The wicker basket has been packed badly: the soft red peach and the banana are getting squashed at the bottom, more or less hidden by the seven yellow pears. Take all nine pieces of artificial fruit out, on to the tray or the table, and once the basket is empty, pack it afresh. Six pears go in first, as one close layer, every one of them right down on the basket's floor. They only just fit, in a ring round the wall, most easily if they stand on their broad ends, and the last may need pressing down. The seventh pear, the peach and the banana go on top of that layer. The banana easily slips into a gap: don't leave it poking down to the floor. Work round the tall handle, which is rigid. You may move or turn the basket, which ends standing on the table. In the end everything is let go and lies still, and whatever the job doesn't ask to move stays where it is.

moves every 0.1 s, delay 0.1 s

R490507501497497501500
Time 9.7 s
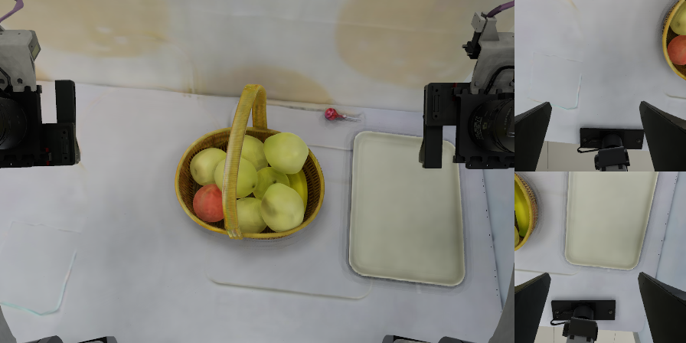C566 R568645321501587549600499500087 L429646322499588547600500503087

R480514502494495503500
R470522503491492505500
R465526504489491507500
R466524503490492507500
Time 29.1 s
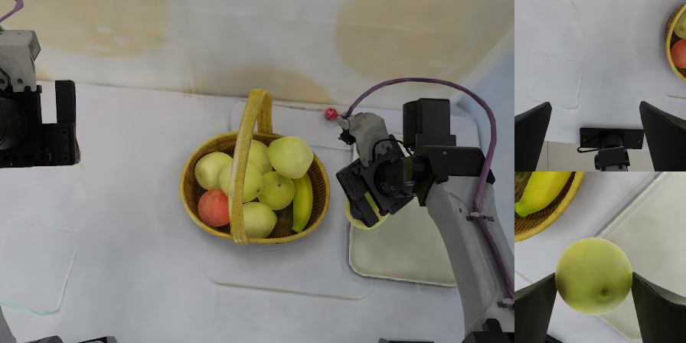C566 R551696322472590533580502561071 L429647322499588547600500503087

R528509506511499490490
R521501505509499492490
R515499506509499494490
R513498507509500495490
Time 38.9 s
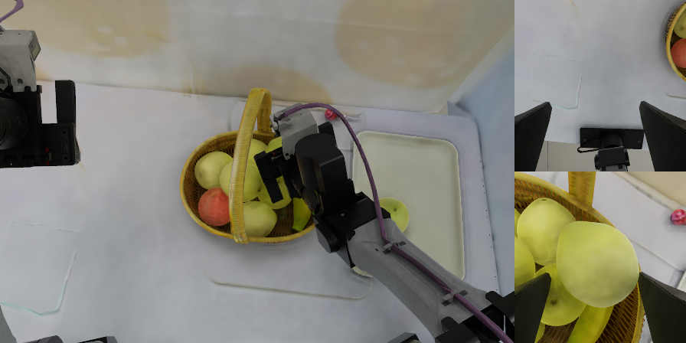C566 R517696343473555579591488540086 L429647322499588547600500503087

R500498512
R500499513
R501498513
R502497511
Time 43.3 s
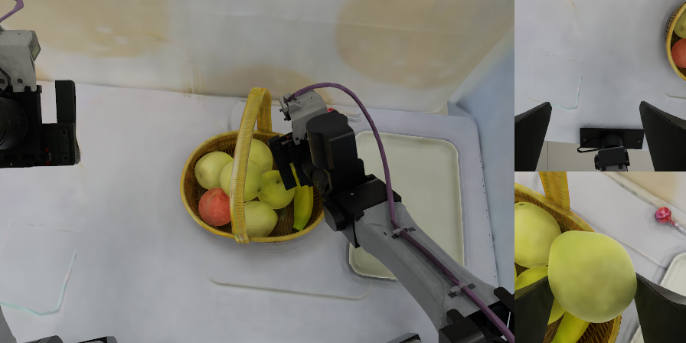C566 R527690345476563574592489539073 L429647322499588547600500503087

R532470496493489502490
R530477497493486502490
R525486497493485502490
R524498499493485502490
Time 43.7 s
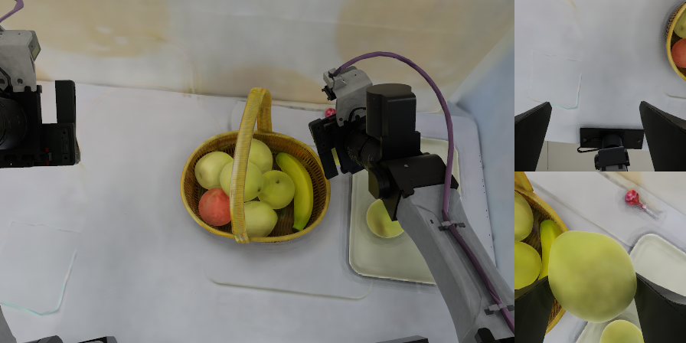C566 R540682345473570567590493543073 L429647322499588547600500503087

R525509501491485502490
R527515501489486501490
R527517502491486502490
R526518503493487503490
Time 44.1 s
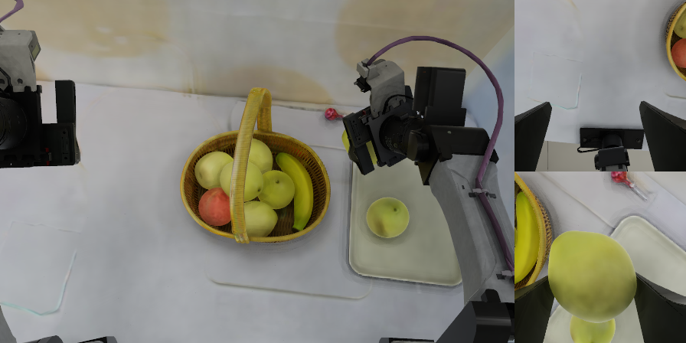C566 R554687346467578553586501552073 L429647322499588547600500503087

R526519503493488503490
R525522503493489503490
R525524504494489503490
R522525503495490504490
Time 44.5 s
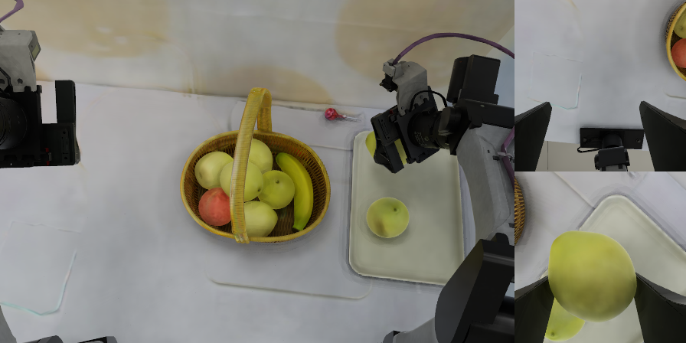C566 R565693347464582544583507556073 L429647322499588547600500503087

R517525502496491504490
R511524502497493504490
R506521501498494503490
R501515499498495503490
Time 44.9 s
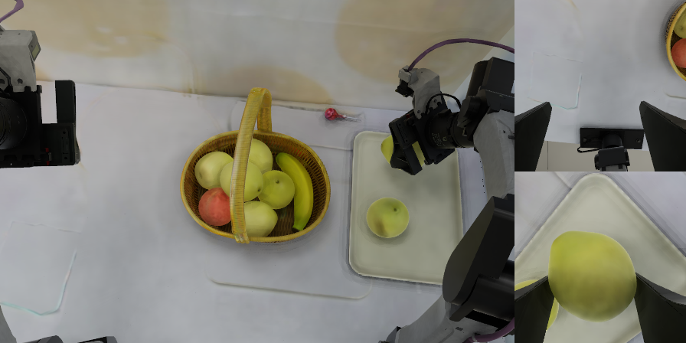C566 R572702348461584538579510560073 L429647322499588547600500503087

R499513499499496504490
R498512499499497504490
R497514499499498504490
R496513499499498504490
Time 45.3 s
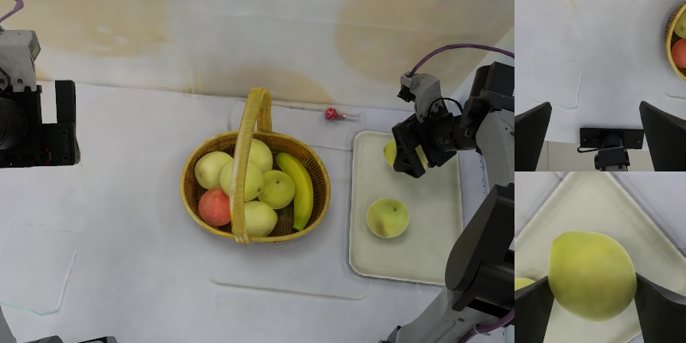C566 R574704349460584537578510561073 L429647322499588547600500503087

R495513498499498504490
R494514496498499504490
R493515496498499504490
R492516494497499504490
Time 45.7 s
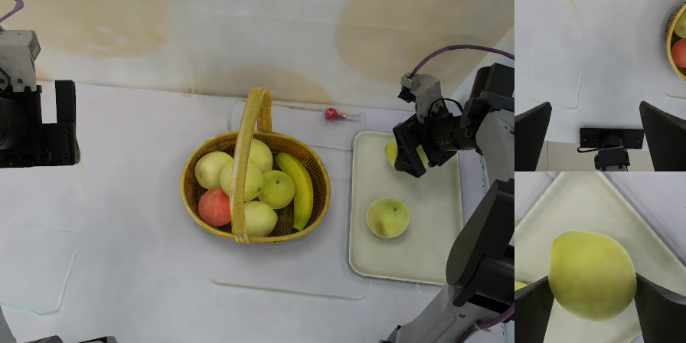C566 R575706350461584538578509562073 L429647322499588547600500503087

R492516492497499505490
R491515490496499505490
R491514489496499505490
R490513489496499505490
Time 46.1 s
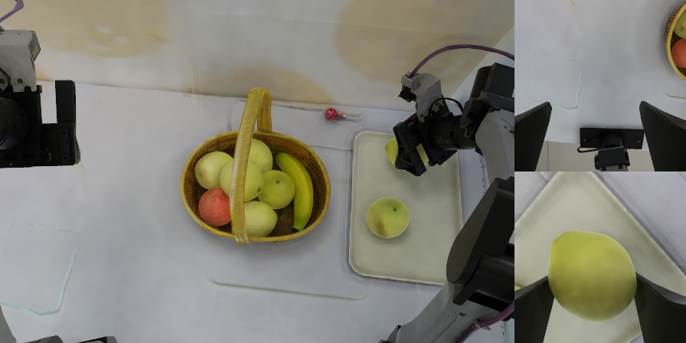C566 R575706351461583539578508562073 L429647322499588547600500503087

R490514489496499505490
R490514489496499505490
R490514489496499505490
R489514488495499505490
R489514488495499505490
R491511490496499504490
R492509491497499504490
R492509491497499504490
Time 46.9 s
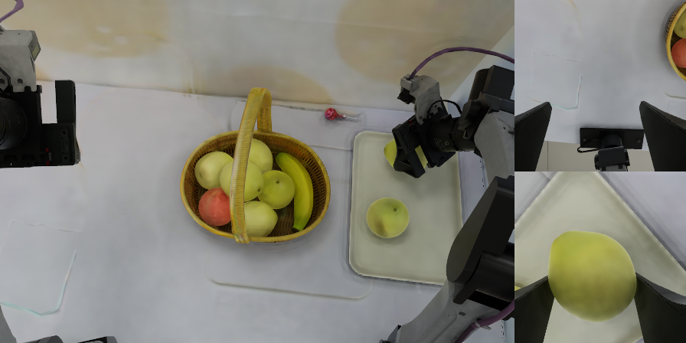C566 R575707350460583538578509562073 L429647322499588547600500503087

R492509491497499504490
R493508492497499504490
R493508492497500503490
R493508492497500503490
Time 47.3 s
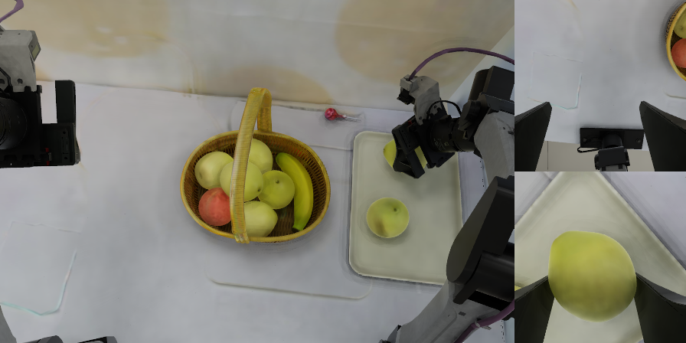C566 R574708350459583537577510563073 L429647322499588547600500503087

R493508492497500503490
R493508492497500503490
R493508492497500503490
R493508492497500503490
R493508492497500503490
R493508492497500503490
R494505494497500503490
R496502498
R497502498
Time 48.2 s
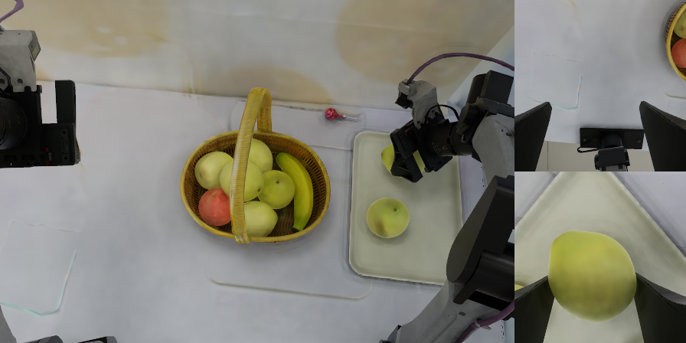C566 R574709349458583536577512563073 L429647322499588547600500503087

R497501499
R497501499
R498501499
R498501499499500501514
R498501499499500501514
